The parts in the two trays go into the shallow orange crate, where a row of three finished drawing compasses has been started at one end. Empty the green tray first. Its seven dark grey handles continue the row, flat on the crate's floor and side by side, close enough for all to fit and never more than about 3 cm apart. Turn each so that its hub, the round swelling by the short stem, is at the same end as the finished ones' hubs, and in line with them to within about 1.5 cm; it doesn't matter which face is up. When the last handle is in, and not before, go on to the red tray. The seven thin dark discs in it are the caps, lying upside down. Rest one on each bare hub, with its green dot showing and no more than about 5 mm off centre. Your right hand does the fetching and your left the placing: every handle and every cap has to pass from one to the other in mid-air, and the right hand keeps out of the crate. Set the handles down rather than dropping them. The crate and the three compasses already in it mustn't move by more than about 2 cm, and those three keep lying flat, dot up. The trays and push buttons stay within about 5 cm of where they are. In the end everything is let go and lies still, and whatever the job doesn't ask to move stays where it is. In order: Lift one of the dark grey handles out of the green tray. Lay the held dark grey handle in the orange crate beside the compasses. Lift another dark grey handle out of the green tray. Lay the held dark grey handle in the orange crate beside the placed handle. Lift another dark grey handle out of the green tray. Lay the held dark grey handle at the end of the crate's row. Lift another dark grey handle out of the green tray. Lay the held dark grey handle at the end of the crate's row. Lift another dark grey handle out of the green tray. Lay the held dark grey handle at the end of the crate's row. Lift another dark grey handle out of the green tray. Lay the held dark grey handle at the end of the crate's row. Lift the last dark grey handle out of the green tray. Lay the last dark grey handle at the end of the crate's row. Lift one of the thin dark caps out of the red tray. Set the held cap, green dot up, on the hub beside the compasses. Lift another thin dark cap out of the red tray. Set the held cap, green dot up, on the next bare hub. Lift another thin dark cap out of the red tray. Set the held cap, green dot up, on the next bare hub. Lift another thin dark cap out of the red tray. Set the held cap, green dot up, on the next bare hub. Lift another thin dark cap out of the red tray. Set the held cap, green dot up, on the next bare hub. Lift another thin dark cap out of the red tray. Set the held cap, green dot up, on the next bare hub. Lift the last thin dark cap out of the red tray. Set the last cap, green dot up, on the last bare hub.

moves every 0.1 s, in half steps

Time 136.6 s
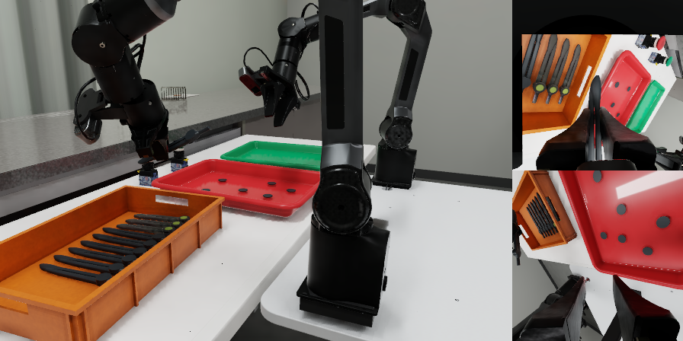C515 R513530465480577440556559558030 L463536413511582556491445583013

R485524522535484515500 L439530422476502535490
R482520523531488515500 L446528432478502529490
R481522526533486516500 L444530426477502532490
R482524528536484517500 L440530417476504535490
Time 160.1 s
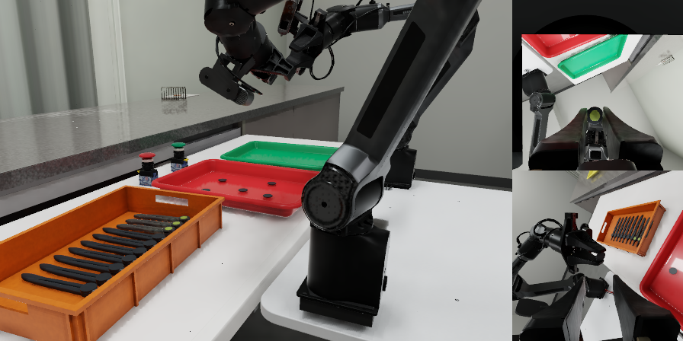C515 R520498454447537424477580555031 L507507438525550583422459548020

R478566510537496484500 L450572472453500523500
R471570508537496484500 L442572468454498525500
R465572511537496486500 L438572464454496525500
R459572511539498489500 L434570459455496526500
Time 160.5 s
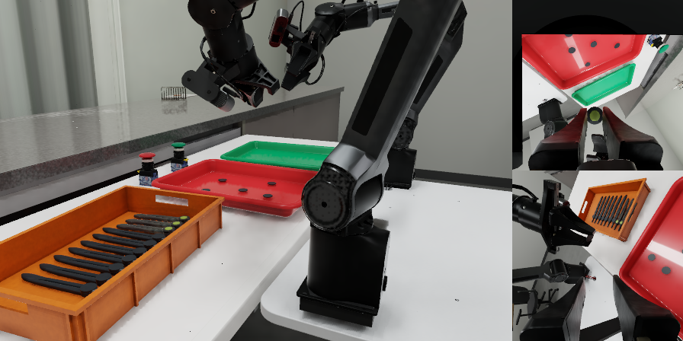C515 R519509453459556428480571568031 L500517433520570568427464558020

R457574512540500491500 L430568454454496529500
R457572512541500493500 L426564452455496531500
R458572514541500495500 L427562449455498533500
R458570514542498497500 L427558447454500533500
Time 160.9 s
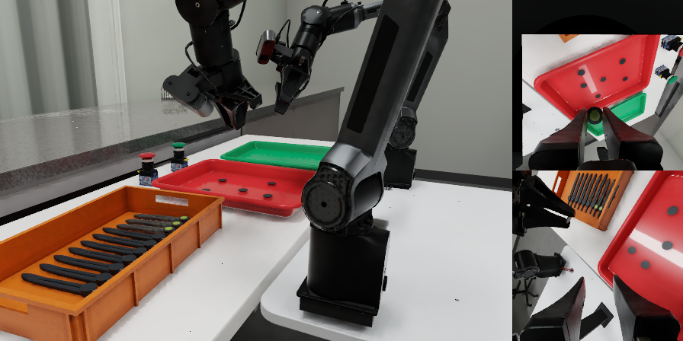C515 R516522452468573439480558579031 L492526426512586549432471567020

R459570516542498497500 L424556446454500535500
R461568515543498499500 L420554443454500535500
R463568516544498500500 L418552442455502537500
R463566516543496503500 L416550443453502538500
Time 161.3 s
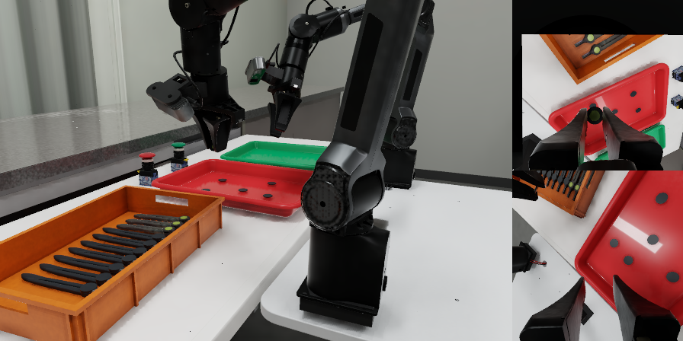C515 R514535452479586454479542588031 L484535418503596527435481574020

R463564516543496503500 L415550441454504540500
R465562515544494505500 L415554441455504542500
R466562517544494507500 L415554441455506542500
R468536516531496511500 L432538455467508534500
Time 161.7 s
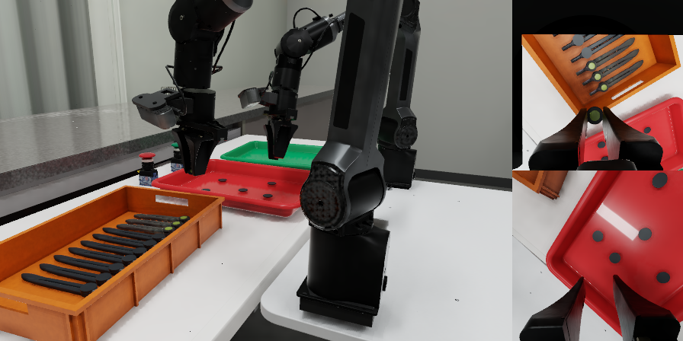C515 R514548452488595472477525594031 L476544411491599505437490577020

R468528516528496514500 L442538458470510531500
R467522514526494515500 L446536461470512531500
R467524514526494515500 L447538460470512531500
R469514514522494515500 L452526466475514528500
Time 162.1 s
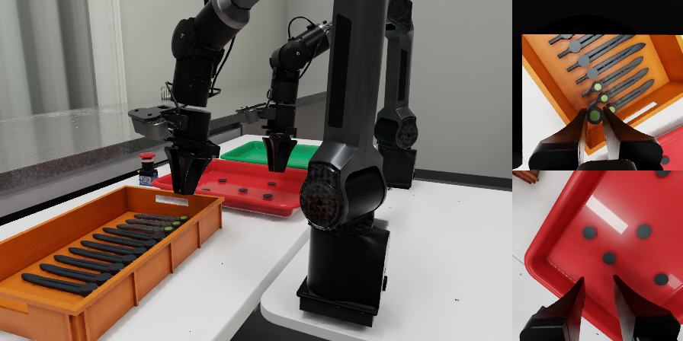C515 R514555452492598483475515596031 L472551407485598492437496578020

R468508512518494516500 L457520473481514526500
R468502512514494518500 L461518476482516523500
R468500512514494518500 L462516477481516521500
R468498512513494519500 L464514479483516521500
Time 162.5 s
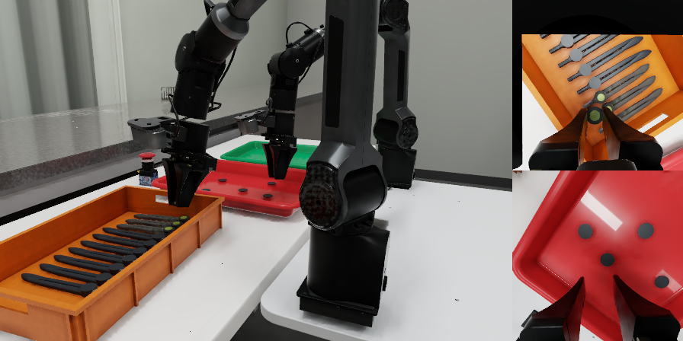C515 R514558453494599488474510596031 L471555405481597486438499579020

R468496512513494519500 L465510480485516520500
R468496512513494519500 L466508482485518520500
R468496512513494519500 L468508481485518520500
R468494512513494519500 L468506481487518519500
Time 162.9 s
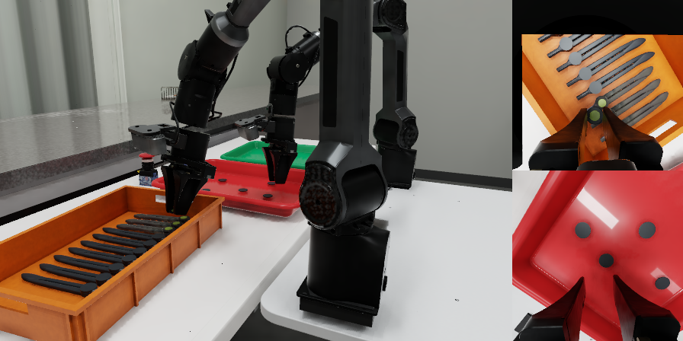C515 R514560453494600492473506596031 L470558404478596483439501579020

R468490512509494520500 L469500483488516518500
R467486510506494519500 L470494487490516517500
R467484510506496519500 L471492489492516517500
R468484512506496519500 L471490489491516515500
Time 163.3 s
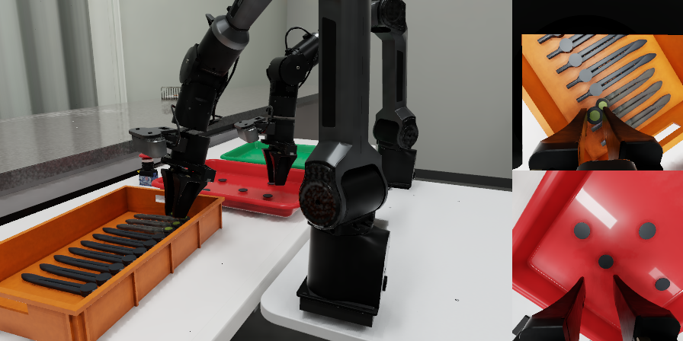C515 R514561453494600493473505596031 L469559404477596482439501579020

R468484512506496519500 L472490486491518515500
R472484510505494515500 L472490486491518515500
R481486506503496512500 L473490488493516514500
R489488505501498508500 L477488493494512511500
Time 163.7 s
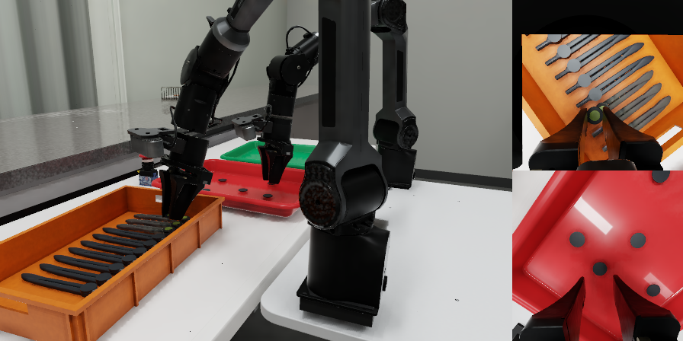C515 R511560454488599495471501596031 L468559403473594481442500582020

R493490503 L482488495495508509500
R498496501 L487492495496506506500
L492494497
L497496499
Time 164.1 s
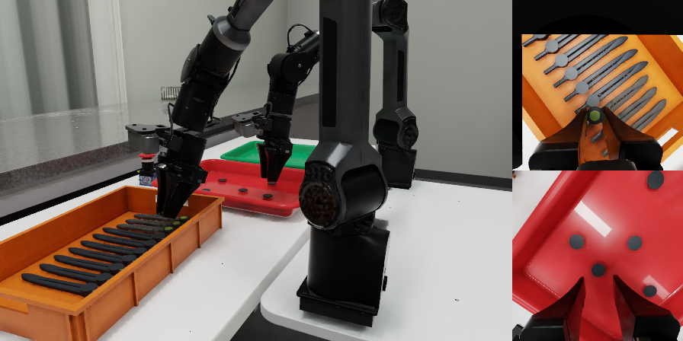C515 R510559454486599495470501596031 L466558402470593480445500583020

hold
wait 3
R501510502 L496508495
R501520502 L492514492
R501530502 L488522488
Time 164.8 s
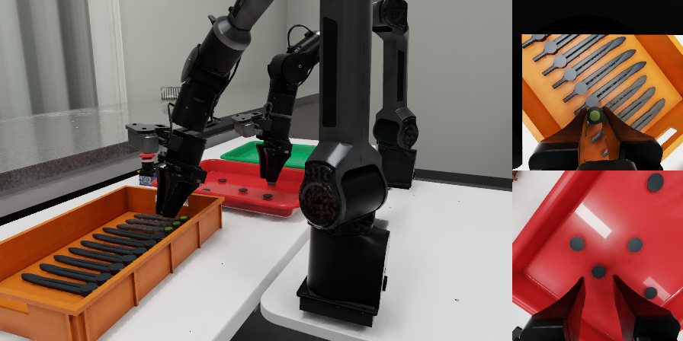C515 R510559454485599494470501596031 L466558402469593481446499584020

R503538503 L485528485
R503542503 L485530485
R503540503 L488528488
R503532503 L492522492
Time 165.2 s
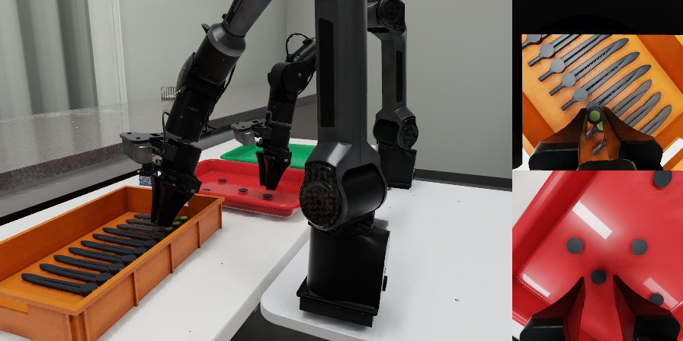C515 R509564454485599494470501596031 L464562401469593481446500584020

R505528502 L497522493
R506528504 L498522495
R506526504 L498520495
R506526504 L498518495
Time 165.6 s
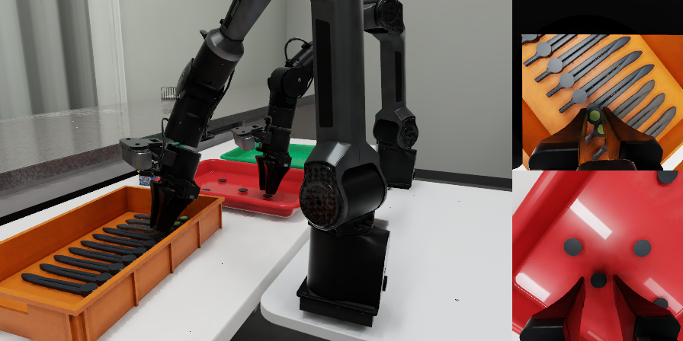C515 R509566454484599494471501596031 L463564401469593481447500585020

R506526504 L499518494
R506524504 L500518496
R506524504 L500518496
R506520504 L500514496
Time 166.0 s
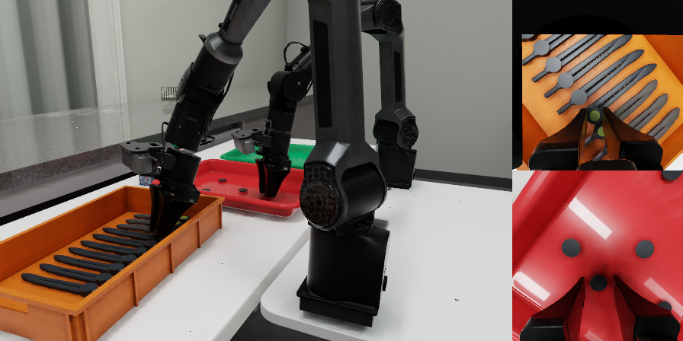C515 R509568454484599494471501596031 L463565401469593481447499585020

R506516504 L499510494
R506514504 L501508493
R506514504 L501508493
R506514504 L500508496
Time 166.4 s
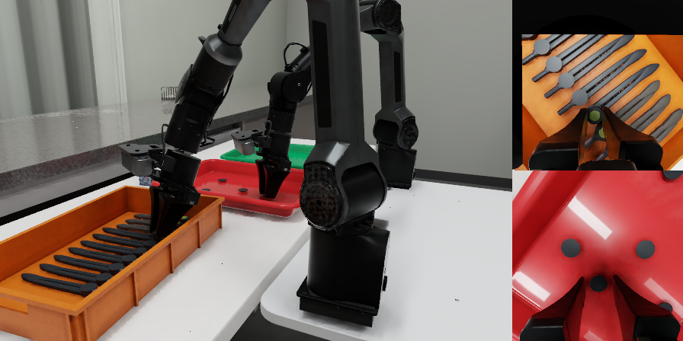C515 R509568454484599494471501596031 L463566400469593480446500584020

R506512504 L501504497
R505510502503498497483 L500502500502498499514
R505510502503498497483 L500500500502500499505
R507510501500500496492
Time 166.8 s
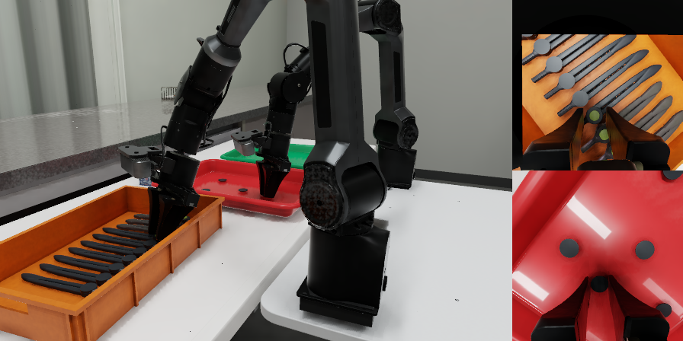C515 R509568454484599495470500595020 L463567400469593481445500584027

R506508499500500496495
R506508499500500496495
R507508501500500496495
R505508502501500497505
R505508502
R505506502
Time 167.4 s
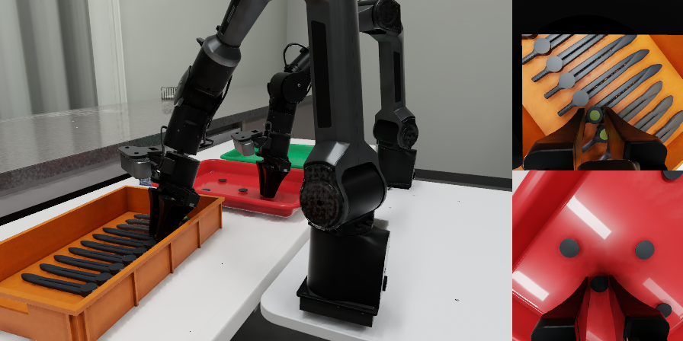C515 R509568454484599495470500595020 L463567400470593481445500584025

R505506502
R505506502
R505506502
R505508502
R504506500
R504506500
R504506500
R505506502
R504506500
R504506500
R504506500
R504492500 L500484500
R504478500498502496500 L500466500
R502460499488504499500 L502438505504498498500
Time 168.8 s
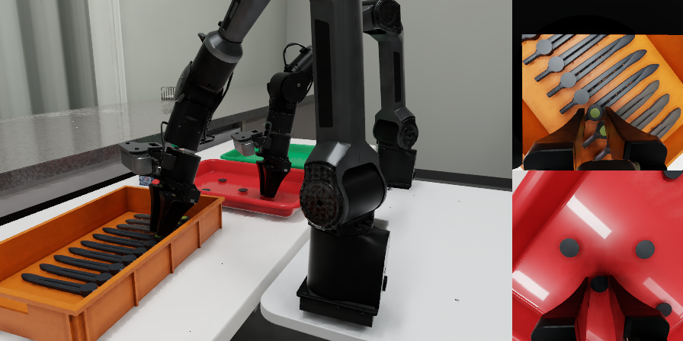C515 R510568454486599495470501596020 L464564400470594482446499584025

R497442497479506503500 L505418511507496497500
R490416498469508509500 L516404526519494489500
R487396495463510514500 L527402536530494485500
R491388495459510516500 L537410545539496479500
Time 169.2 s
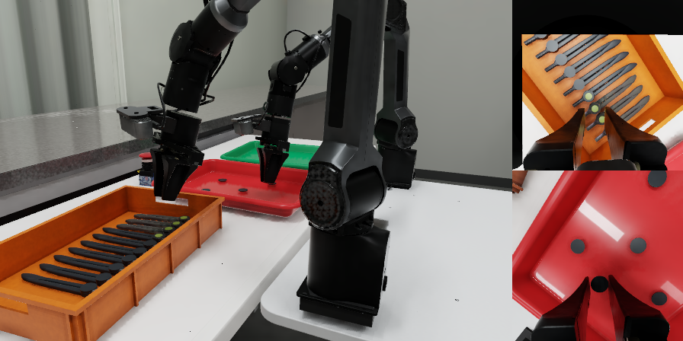C515 R509559454484597481476515596020 L466549404476597492443492581025

R495388493456510515500 L541418550541496478500
R499388494454510516500 L545428552542498475507
R501388493454510516500 L546434556542498477507
R506388493455510517500 L549440557544500476500
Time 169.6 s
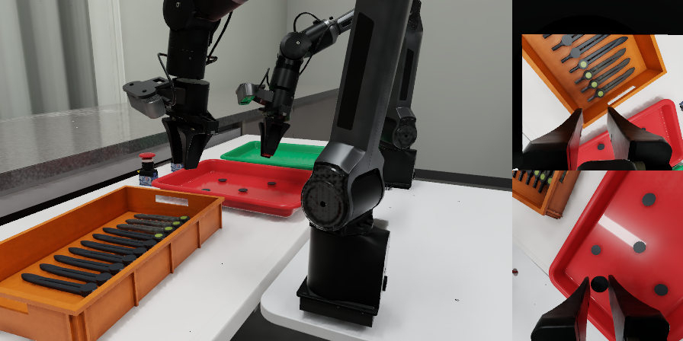C515 R509544454476589461480535592020 L474538410489599512439484578031

R509388492455510517500 L549442562546498475500
R512388493453510518500 L550442563546498475500
R514388492453510516500 L550442565548498475500
R518388492451510517500 L550440565549498476500
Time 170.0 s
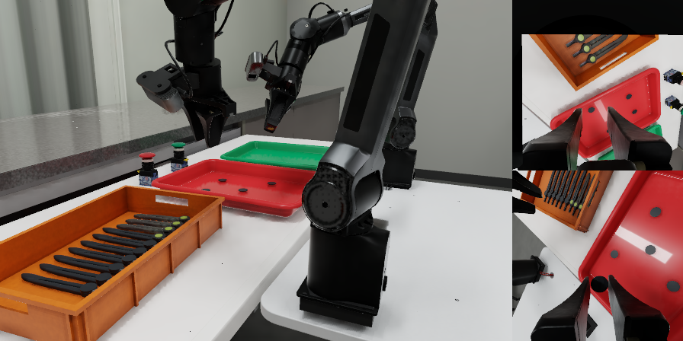C515 R511530454467576445483553583020 L483530417501594533437475573031

R520388491451510517500 L553440566548496475500
R522388490452510519500 L557442565549496472500
R521388489450510520500 L557442565548496470500
R520388487450508520500 L554438564550496469500
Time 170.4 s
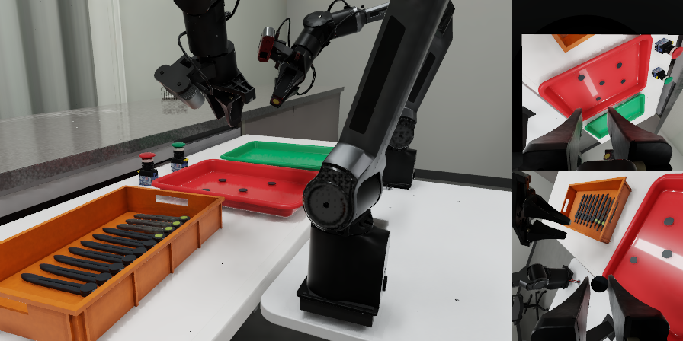C515 R514516455456560433484568571020 L492522424511584553433467567031

R521388482447506519500 L552434564549494468500
R516390478447506519500 L551430563551494467500
R515390474448504521500 L551428561551494467500
R509392470446504521500 L548424560553496466500
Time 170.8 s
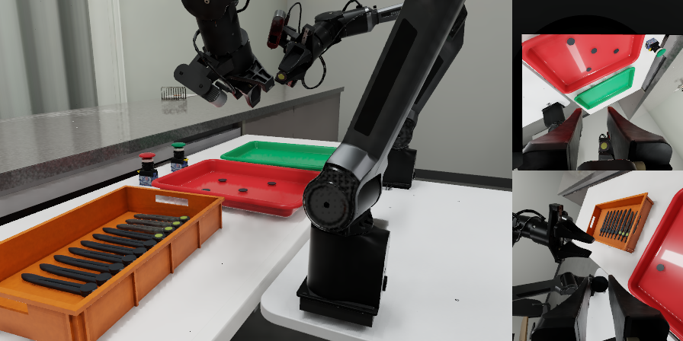C515 R516504454448541425481581556020 L500514431520569570428462558031

R503394468445502520500 L545420557553496466500
R497404464447500519500 L542414556554496463500
R494414461451498517500 L540412552551494462500
R495430469463498514500 L527430543539496470500
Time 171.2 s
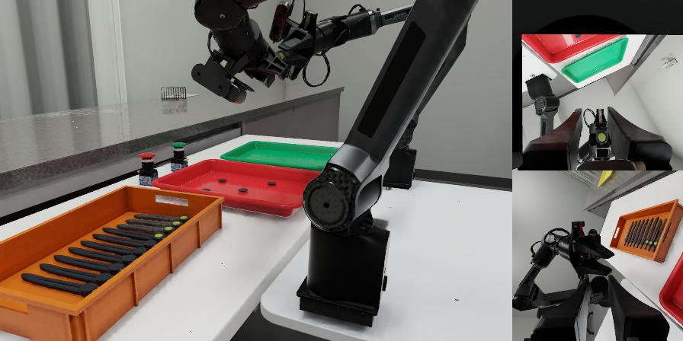C515 R515495449445521419477589539020 L506505436526549583423459549031

R496446482474498511500 L525434537537498471500
R500458489482498508500 L520436535535498471500
R501464493485498506500 L522436534535498471500
R503466492485496506500 L517438530532498473500
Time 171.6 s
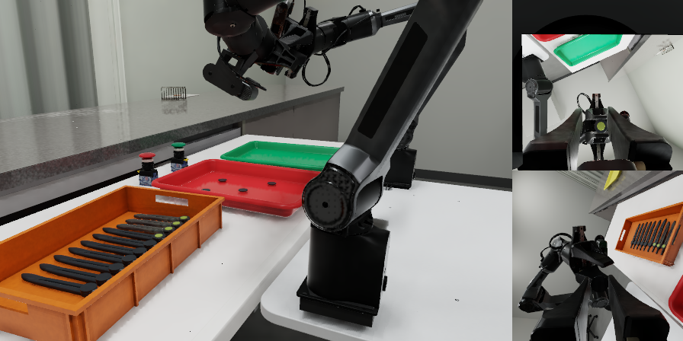C515 R514493448444517419476590536020 L510500439530537588420459544031

R503464492485496506500 L512442527528496475500
R503468492487496506500 L509448525524496476500
R504476494491496504500 L506450524524496476500
R504484494495496502500 L506452524523498477500
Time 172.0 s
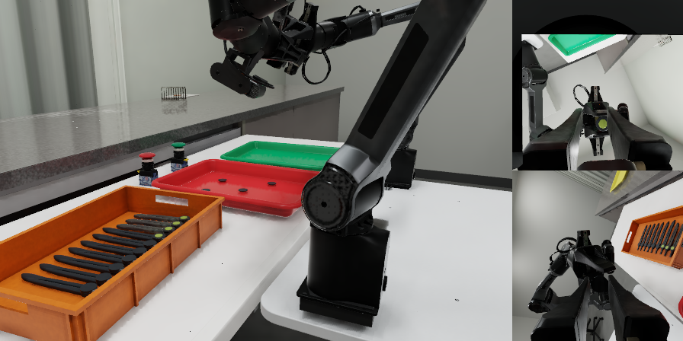C515 R514490448444512418474591531020 L512497441531529591418459541031

R503488497 L505450522523498479500
R501494497 L505450522523498477500
L502456519521498478500
L499460518518498481500
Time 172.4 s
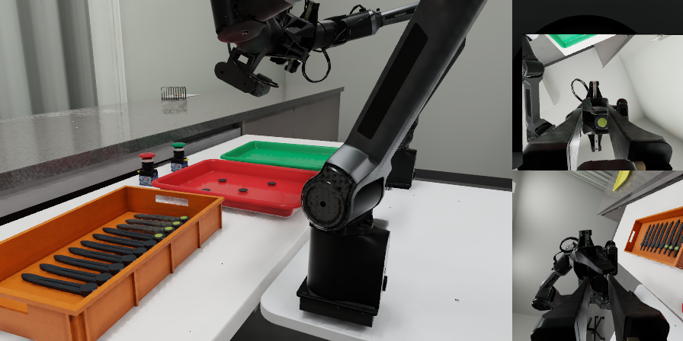C515 R515489447445511417473591530020 L513494442531524592417460539031

L497464514516498482500
L497466514514498483500
L496466515514498483500
L496466515514498483500
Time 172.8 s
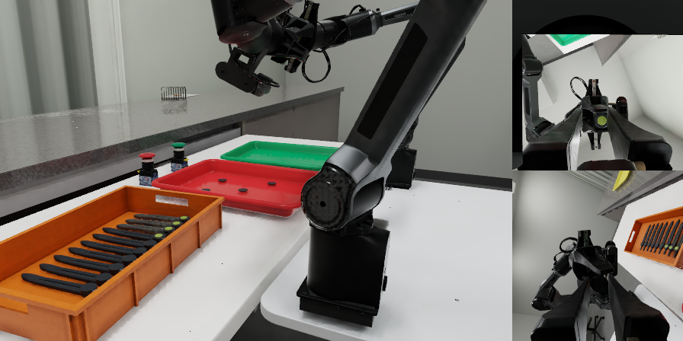C515 R515489447445511417473591530020 L514493442531522592417460538031

L494470511512498484500
L495476509510498487500
L498482505507500490500
L502488504505502496500
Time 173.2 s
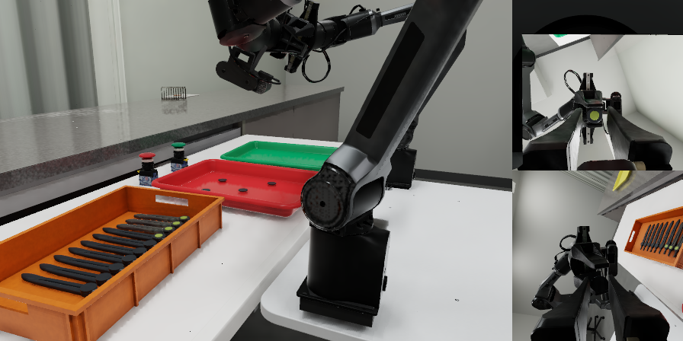C515 R515489447445511417473591530020 L513491444531517594414463535031

L501492502
L502494499
hold
hold
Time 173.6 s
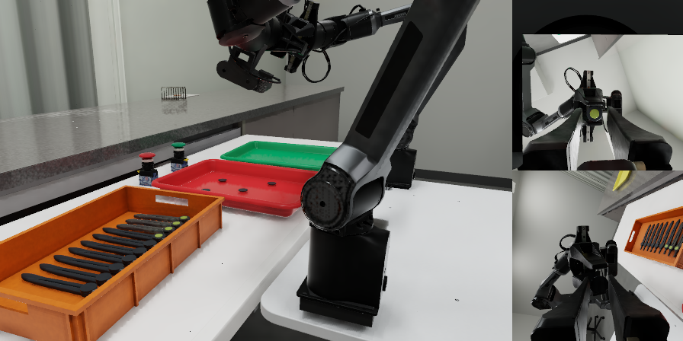C515 R515489447445511417473591530020 L513490444532516593414463536031

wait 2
L499500503
L501500506
L502500510
L504500514
L500502515
L499502513
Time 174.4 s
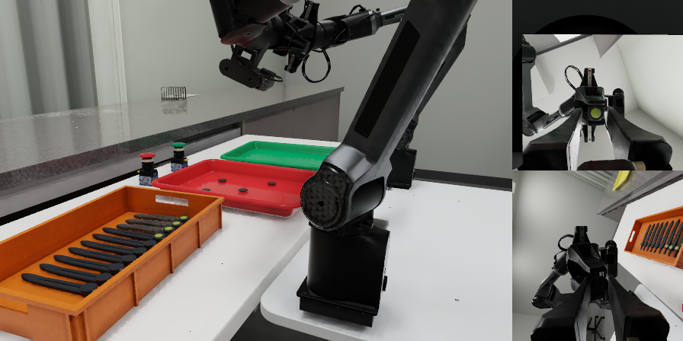C515 R515489447445511417473592530020 L514490445533516593415463537031

L499502513
L499502512
L498502510
L497502508
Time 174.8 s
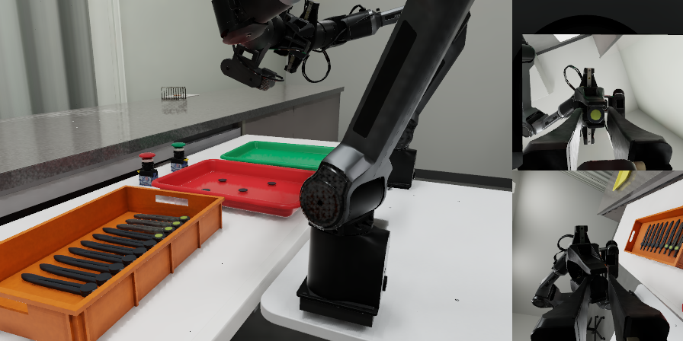C515 R515489447445511417473592530020 L515489447533516593415463537031

L496502506
L495502504
L497502503
L497502503
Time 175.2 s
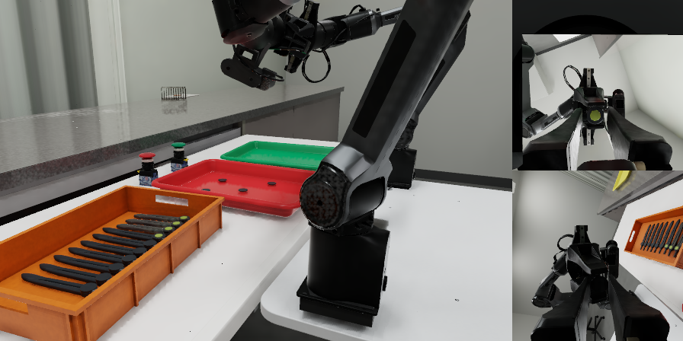C515 R515489447445511417473592530020 L515490447533516593415463536031

L497502503
hold
L498500501500498500483
L500500500500498500483
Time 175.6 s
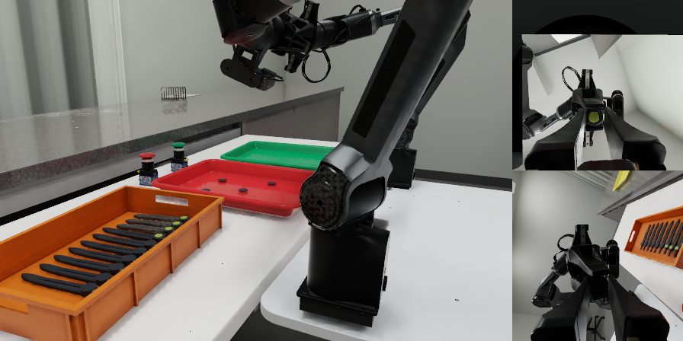C515 R515489447445511417473592530020 L514490447532516593414463536022

L500500500500498500491
L499500498500498500495
L499500498500498500495
L500500500500500500495
L500500500500500500505
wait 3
R500500500500500500514
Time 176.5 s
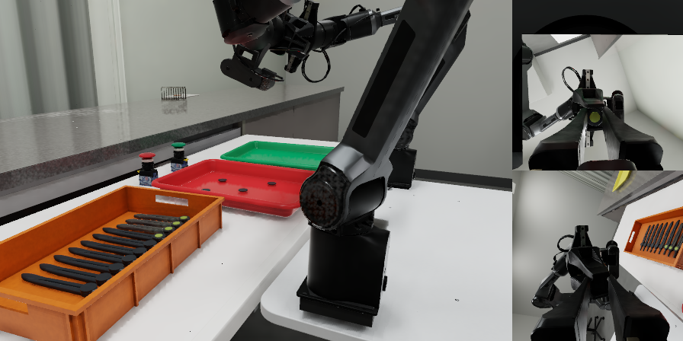C515 R515489447444511418473592530022 L514490447532516593414463536020

R500500500500500500512
R502500499500500500506
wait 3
R503502507504500500500 L497512488495498504500
R506504515510500498500 L489524479490496507500
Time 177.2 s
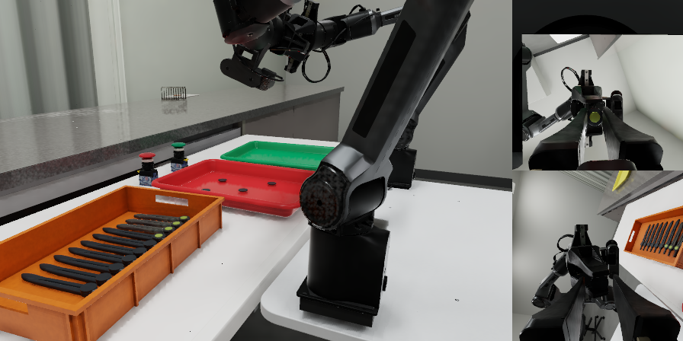C515 R515489447445512417474592531031 L514490447531517594414462535020

R510510522516500497500 L478546464480494513500
R512514527523500498500 L469562455472492517500
R509520526529498496500 L468574451465492520500
R505528526533498494500 L466580452461494520500
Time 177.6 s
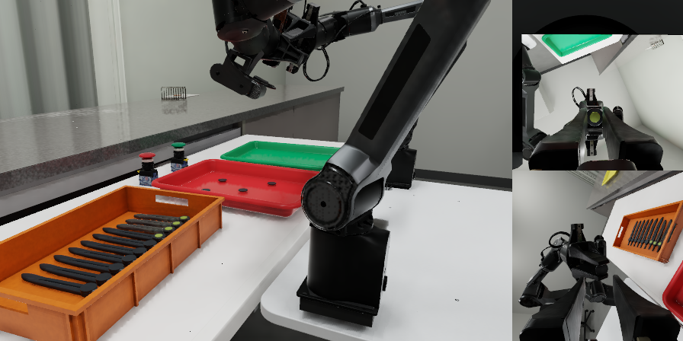C515 R516492451447523419476588541031 L510498440525532591416460537020

R503522521526500495500 L473562464469496514500
R493534518528498494500 L468562468467498514500
R483544516531496491500 L460564469463498516500
R473556514535496489500 L450568470457498521500
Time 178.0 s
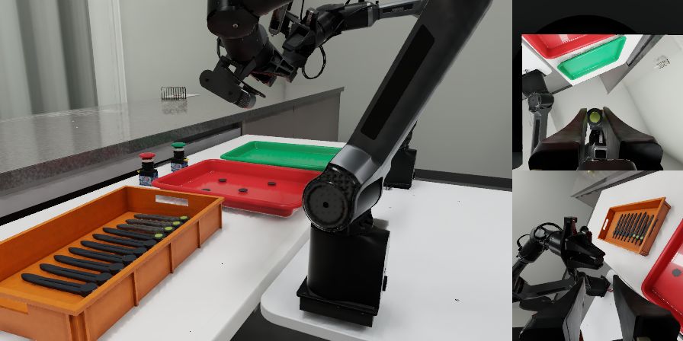C515 R516498453451538421477581554031 L506507435522550584420460545020

R469564509538494488500 L443574470453498523500
R463570505539494489500 L437574466453496523500
R458570503540496491500 L430574461454494525500
R453572503541498493500 L423572455453494527500
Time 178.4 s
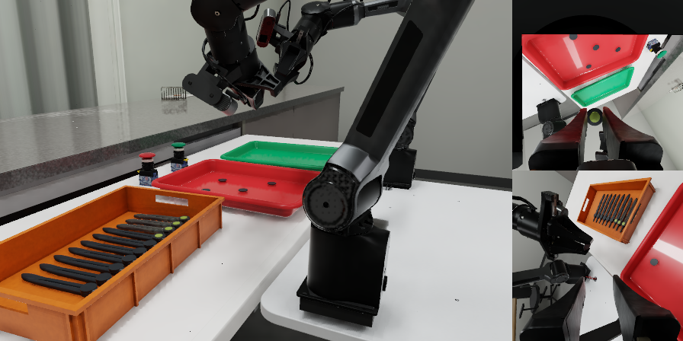C515 R514509451463557427478571567031 L500517430518570569425465555020

R451570504540498496500 L420568452454494529500
R452570501541498499500 L418564448452494530500
R452568501542496501500 L414562444453496532500
R455568502542496501500 L413560442453496532500
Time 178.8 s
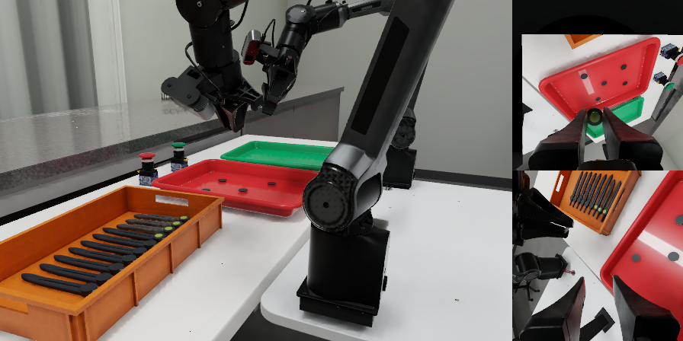C515 R509522449473573438478558578031 L492527422510586550428472563020

R456566504543496503500 L413558442454500533500
R456564504543496503500 L413554440452500534500
R456562504544496505500 L412552438453502536500
R458562503544494507500 L411552436453502536500
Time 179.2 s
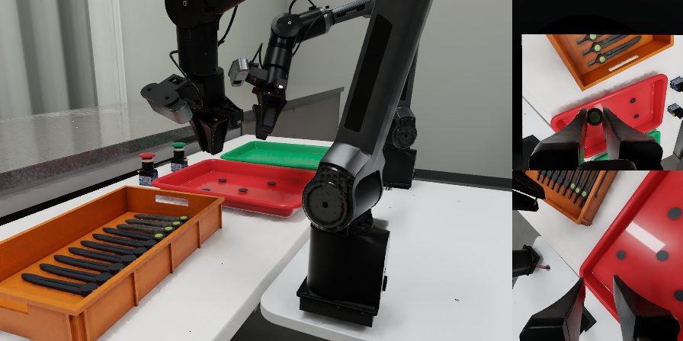C515 R507535446483587453476543587031 L483535413501596527430482569020

R460560504543494509500 L411552436453504538500
R462556503542492512500 L411554436451506539500
R462554503542492512500 L412554438451508539500
R463528505531494515500 L429538453464508533500
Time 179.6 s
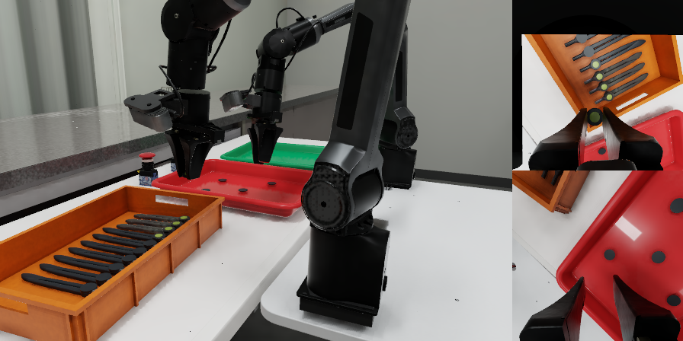C515 R506548444491595472473525593031 L474544405491599504432491572020

R466522506528494518500 L437538456467510530500
R466516506526492519500 L444540457469514529500
R467516506526492519500 L445542459468514527500
R466506506520492520500 L450530465474516525500
